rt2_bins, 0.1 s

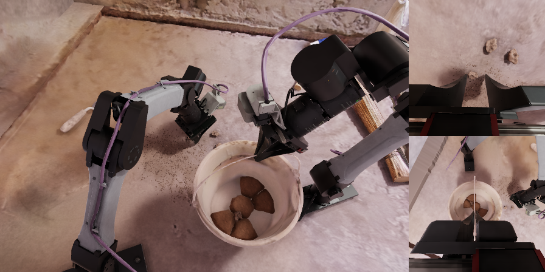R 23 -72 321, 7 74 -67, 100 -8 2, 2. L 324 -30 21, 9 -34 -94, -96 -28 1, 47. Camera -210 120 771, 56 -20 -81, -34 -94 0

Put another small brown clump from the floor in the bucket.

0 128 128 128 128 128 128 255 128 128 128 128 128 128 116
